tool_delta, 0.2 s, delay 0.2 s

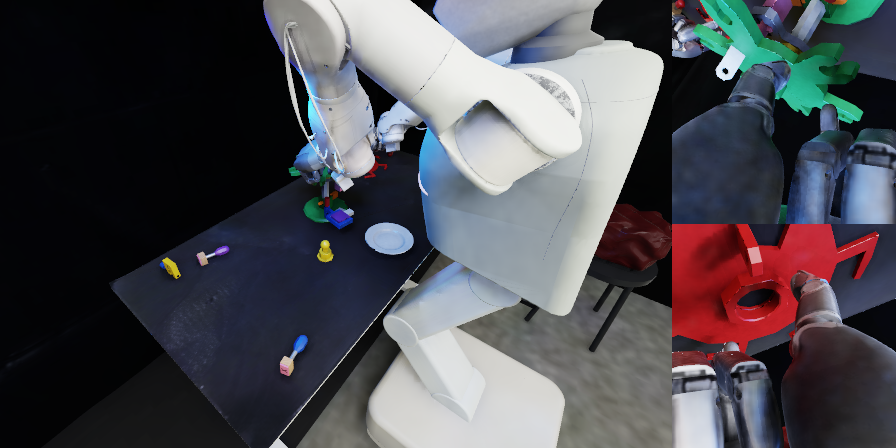R 115 592 1207, -25 97 1, -6 0 -100, 73, tips -57 -53 203, -56 -141 203, -26 -75 100, -5 -78 93, 13 -85 83. L -45 424 780, 8 85 53, -99 -1 17, 43, tips -47 70 198, -46 122 199, -25 77 99, -4 79 94, 15 84 84. Camera 622, 0 62 79, 100 0 0

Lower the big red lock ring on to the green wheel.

R500501506500500500503t500499500m500500500l500500500 L500500500500500500502t500500500i500500500
